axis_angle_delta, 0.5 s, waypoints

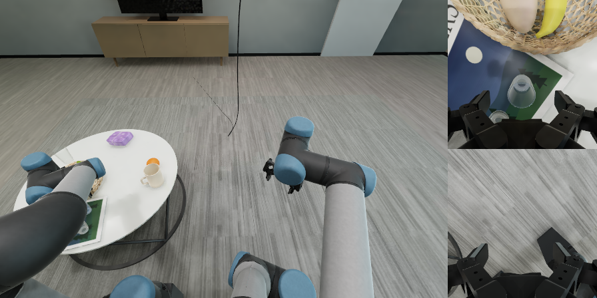R 323 -248 252, -1 -1 -100, -67 -74 1, 85. L 360 617 85, -1 0 -100, 71 -70 0, 85. Camera -90 -20 881, 70 -2 -72, -3 -100 0

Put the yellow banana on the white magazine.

right position: 0.0 0.0 0.0
left position: 14.2 8.9 -0.1; rotation: 0.02 -0.03 1.00 14.8
